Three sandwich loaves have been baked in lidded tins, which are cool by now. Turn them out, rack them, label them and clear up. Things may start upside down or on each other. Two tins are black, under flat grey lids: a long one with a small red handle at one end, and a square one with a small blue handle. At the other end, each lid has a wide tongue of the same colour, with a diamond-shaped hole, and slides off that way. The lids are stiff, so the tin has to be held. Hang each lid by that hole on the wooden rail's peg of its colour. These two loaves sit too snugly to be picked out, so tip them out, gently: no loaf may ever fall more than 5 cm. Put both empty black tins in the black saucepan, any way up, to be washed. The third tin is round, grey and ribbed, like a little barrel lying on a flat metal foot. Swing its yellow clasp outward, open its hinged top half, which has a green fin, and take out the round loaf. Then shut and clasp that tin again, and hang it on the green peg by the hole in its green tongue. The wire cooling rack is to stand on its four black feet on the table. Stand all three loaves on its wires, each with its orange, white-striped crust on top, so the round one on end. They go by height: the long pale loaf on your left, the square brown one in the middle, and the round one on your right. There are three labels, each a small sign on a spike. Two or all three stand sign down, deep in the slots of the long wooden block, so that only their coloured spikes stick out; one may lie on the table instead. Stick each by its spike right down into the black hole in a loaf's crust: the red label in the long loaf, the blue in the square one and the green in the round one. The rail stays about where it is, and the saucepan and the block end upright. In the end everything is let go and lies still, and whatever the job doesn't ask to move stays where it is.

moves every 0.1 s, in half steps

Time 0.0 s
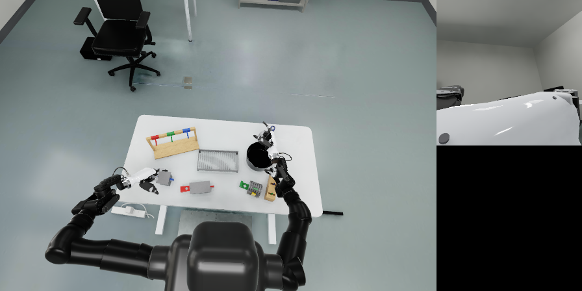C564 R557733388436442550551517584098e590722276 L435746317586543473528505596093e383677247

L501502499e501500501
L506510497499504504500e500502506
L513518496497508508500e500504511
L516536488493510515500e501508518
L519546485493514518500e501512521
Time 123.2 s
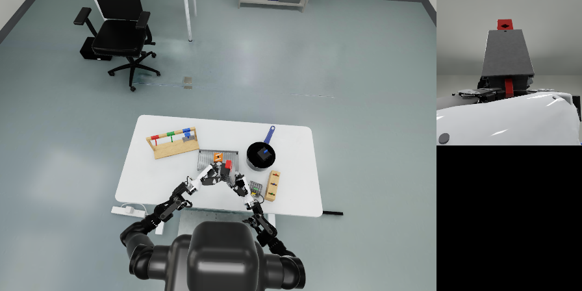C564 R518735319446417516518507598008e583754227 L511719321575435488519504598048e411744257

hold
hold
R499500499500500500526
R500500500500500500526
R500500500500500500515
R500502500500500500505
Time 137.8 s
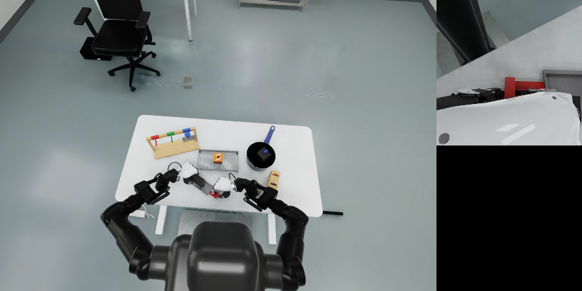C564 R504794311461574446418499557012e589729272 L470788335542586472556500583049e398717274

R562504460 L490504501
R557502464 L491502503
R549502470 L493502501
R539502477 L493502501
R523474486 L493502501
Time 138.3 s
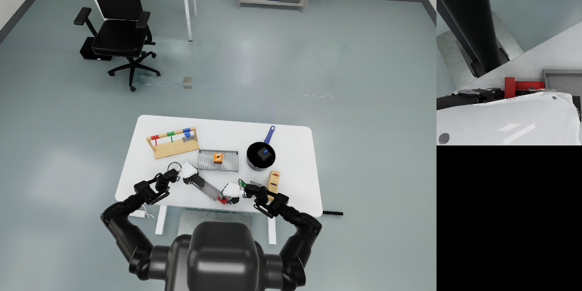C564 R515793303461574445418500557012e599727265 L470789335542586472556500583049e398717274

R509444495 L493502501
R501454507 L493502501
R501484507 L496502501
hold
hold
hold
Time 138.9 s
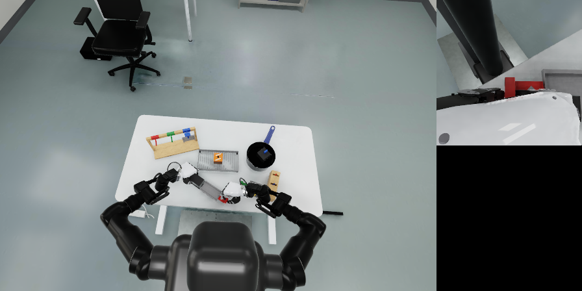C564 R516787303461574445418500557012e602724265 L469789335542587472556500583049e397717274

L497502500500500500527
L497502500500500500527
L499502499500500500517
L503498500
L504496501
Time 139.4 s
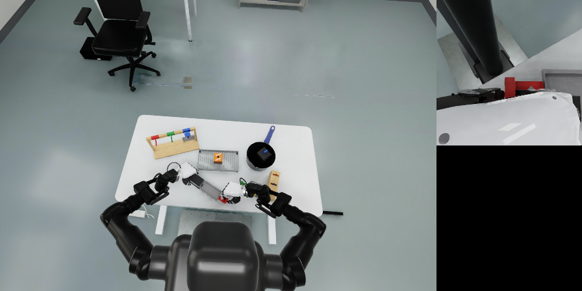C564 R516787303462574445418500557012e602724265 L468789335541587472556500583066e397717274

L504496501
L504496501
L503478503
L501460504
L500450506501500499518
L499450504501500499518
L500444503501500499509
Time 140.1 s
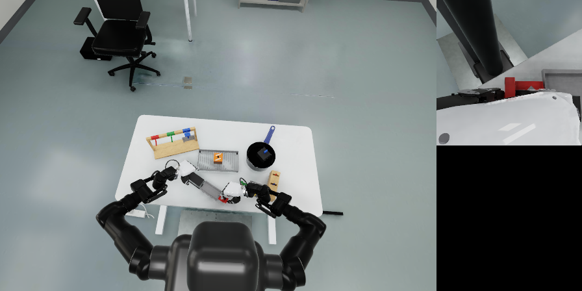C564 R516787303461574445418500557012e602724265 L468780335542586471556501583082e395713274

L503440503
L503462503
L503484503
L503496500
L503496500
L503496500
L504496499
L504496499
L504496499
L504496499
L506496500
L503496500
L503496500
L504496501
L506496500
L504498499
L504498499
L506496500
L506496500
L506496500
L506496500
L506496500
L504498499
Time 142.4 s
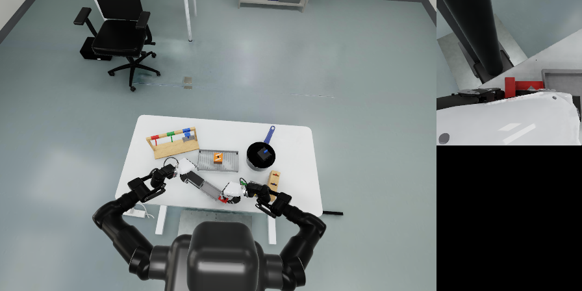C564 R516787303461574445418500558011e602724265 L467774336542587472555500583082e394710273

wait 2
L504500499e501500501
L507502493496500496500e501504501
L514506486489496491500e503508500
L519510479482494487500e504512499
L525510474479492484500e504516496
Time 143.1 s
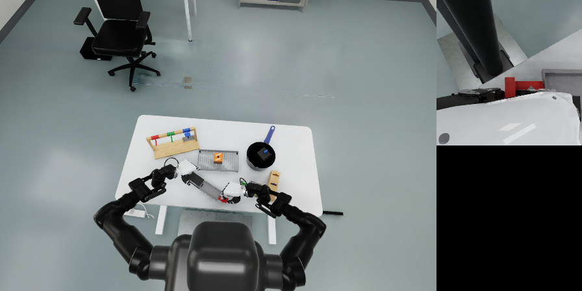C564 R516787303461574445418500558011e602724265 L470775333547582467554503584082e394711273

L532510467475490480500e504520496
L536512463471488475500e506524494
L540510461467486474500e506528492
L543506458464484471500e507530490
L548500454461484468500e507532487
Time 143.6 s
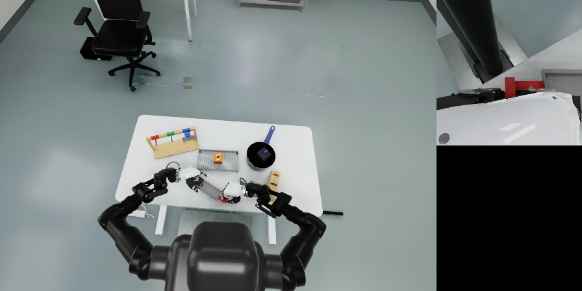C564 R516787303461574445418500558011e602724265 L482775322571553454545516588082e396718272

L548494457457482467500e509534486
L547488460454480464500e510536485
L547482466453480462500e510536482
L544476468450480459500e512536480
L540470475450480457500e512538478
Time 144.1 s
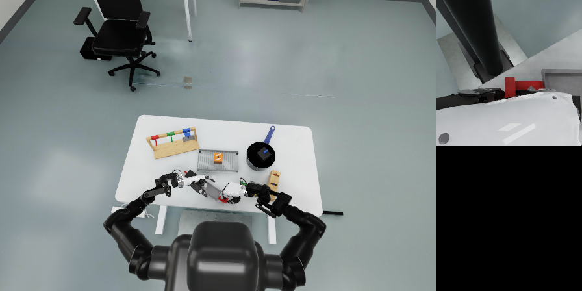C564 R516787303461574445418500558011e602724265 L495767314590502457539539583082e399727267

L534466484450478457500e512538475
L528464492450478457500e513536473
L520462500450478457500e515536472
L510460510451478455500e515536469
L501462516453478454500e515534469
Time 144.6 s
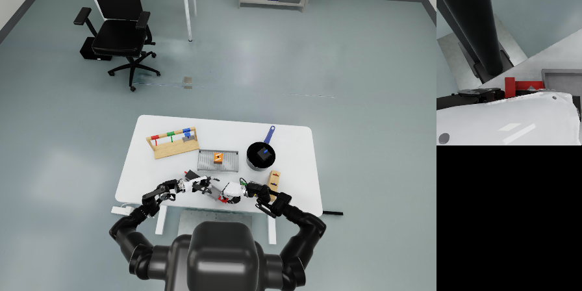C564 R516787303461574445418500558011e602724265 L500755315585450487544556570082e402735261

L491468522454478455500e516530468
L482472528456478457500e515528466
L474476531457478458500e515526466
L467482532461478460500e515524466
L463490533465478461500e515522469
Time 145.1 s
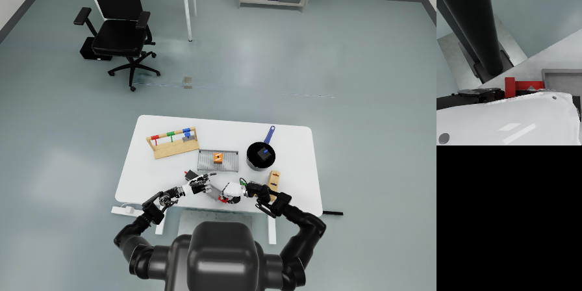C564 R516787303461574445418500558011e602724265 L493746324557422527555560558083e406742253

L458496532467480463500e513520471
L457500530471480467500e513518471
L458506526474482470500e512514475
L460510522477484473500e510512476
L464510518482486478500e509510480
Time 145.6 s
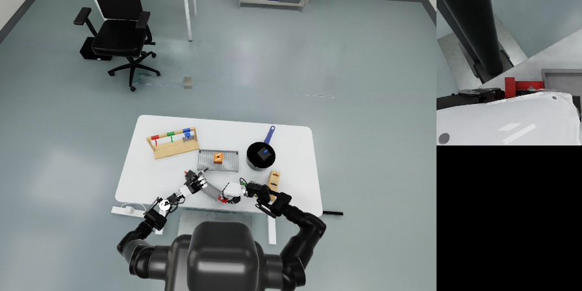C564 R516787303461574445418500558011e602724265 L482745332527420553563556554083e408746247

L471510514485490484500e507508485
L479508509489492488500e504506487
L487508504493496493500e504504493
L494506503e503502497
hold
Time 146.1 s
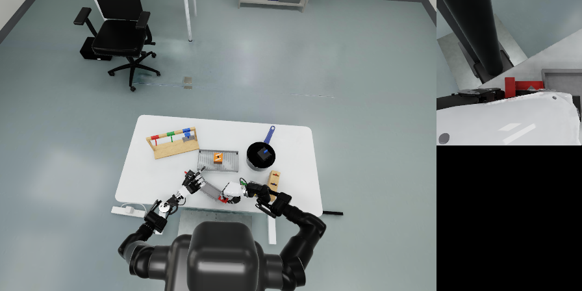C564 R516787303461574445418500558011e602723264 L478747334519422559565555553083e410747245

hold
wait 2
R531466501493510501493
R559432501486520505493
R566412506486524511493
R557408501486522514493
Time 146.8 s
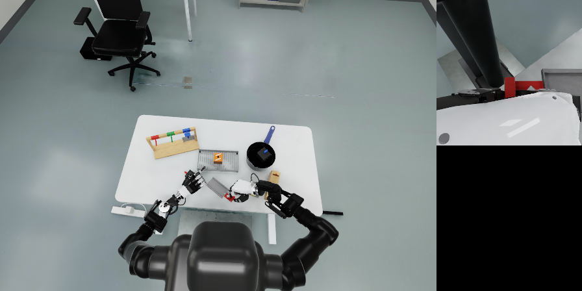C564 R525772303449565444426501568011e609717259 L478747334518422559565555553083e410747245

R523404503485520520493
R496400507488518525493
R460412516492512530493
R437428524492510530493
R429450527492508527493
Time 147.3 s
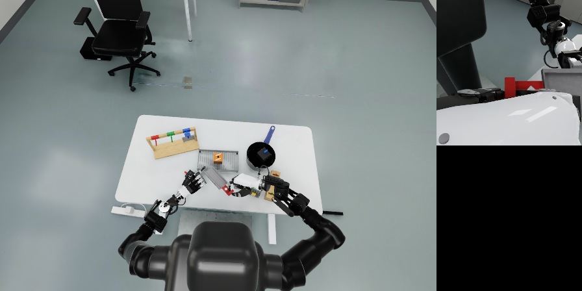C564 R518750307428544446437492577011e611714258 L478747334518422559565555553083e410747245

R432470527495508524493
R437478524495506521493
R459486515496504513493
R466490513497504508493
R466492513498504510493
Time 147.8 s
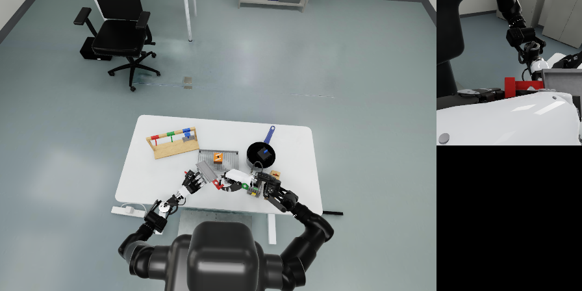C564 R506745312420532449443486581011e605720263 L478747334518422559565555553083e410747245

R466492511498502510493
R472494508496502507493
R477494505497502506493
R483496505
R486498505499502504493
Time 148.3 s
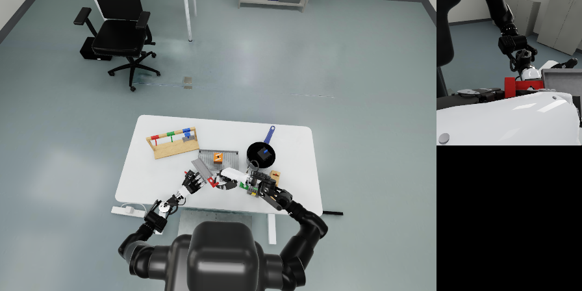C564 R500744314418526450445485582011e602723266 L478747334518422559565555553083e410747245

R484498507
R484498504499500504493
R484496504499500504493
R490498501
R494500500
